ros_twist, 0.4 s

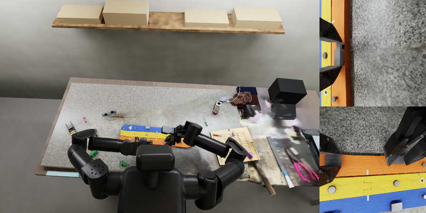R 364 -63 32, 1 42 -91, 100 -2 -1, 20. L 365 84 32, 50 -1 -86, 2 100 0, 46. Camera -151 -37 1344, 53 2 -85, 5 -100 0

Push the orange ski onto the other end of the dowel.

right_twist: {linear: {x: 0.009, y: -0.001, z: 0.000}, angular: {x: 0.00, y: 0.00, z: 0.00}}
right_gripper: {position: 0.000}
left_twist: {linear: {x: 0.009, y: 0.000, z: 0.000}, angular: {x: 0.00, y: 0.00, z: 0.00}}
left_gripper: {position: 0.001}
